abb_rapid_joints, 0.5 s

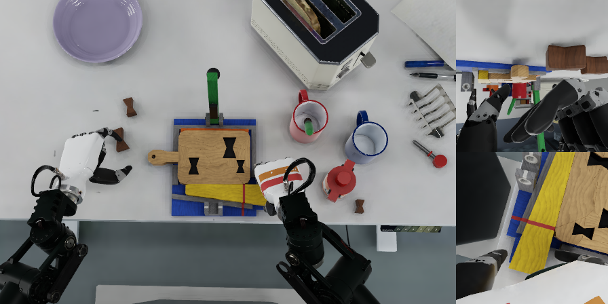R joints 17 -5 53 101 -127 47 -43, 358 -99 60, -10 35 -93, 96 28 1, 51, tips -52 98 198, -57 167 213, -54 106 159, -75 108 152, -95 111 146. L joints -9 16 -59 -81 117 2 19, 432 185 54, 30 -79 -53, 94 35 0, 54, tips 33 100 189, 37 185 197, 42 129 142, 58 138 132, 77 145 123. Camera 166 -37 1260, 22 1 -97, 3 -100 0
T_ROB_R: MoveAbsJ [16.6,-5.1,53.3,100.9,-126.7,46.9,-43.3], vmax, fine, tool0;
T_ROB_R: g_MoveTo 51.4;
T_ROB_R: Set_thumb [-51.7,97.9,197.7];
T_ROB_R: Set_index [-57.2,166.7,212.8];
T_ROB_R: Set_middle [-54.5,106.2,158.5];
T_ROB_R: Set_ring [-75.0,107.6,151.6];
T_ROB_R: Set_little [-95.5,111.2,145.7];
T_ROB_L: MoveAbsJ [-8.7,16.1,-58.6,-81.2,116.8,1.9,19.2], vmax, fine, tool0;
T_ROB_L: g_MoveTo 54.5;
T_ROB_L: Set_thumb [33.3,99.6,188.7];
T_ROB_L: Set_index [37.0,184.6,196.9];
T_ROB_L: Set_middle [42.2,128.8,141.8];
T_ROB_L: Set_ring [57.6,137.9,132.1];
T_ROB_L: Set_little [77.0,145.4,122.8];

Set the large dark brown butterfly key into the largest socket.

T_ROB_R: MoveAbsJ [16.1,-4.3,54.3,100.9,-128.0,47.7,-42.5], vmax, fine, tool0;
T_ROB_R: g_MoveTo 57.0;
T_ROB_R: Set_thumb [-51.6,98.7,197.6];
T_ROB_L: MoveAbsJ [-12.5,16.2,-60.4,-74.1,114.5,1.5,14.6], vmax, fine, tool0;
T_ROB_L: g_MoveTo 61.1;
T_ROB_L: Set_thumb [33.4,99.8,188.7];
T_ROB_L: Set_index [37.1,184.4,196.9];
T_ROB_L: Set_ring [57.6,137.9,132.0];
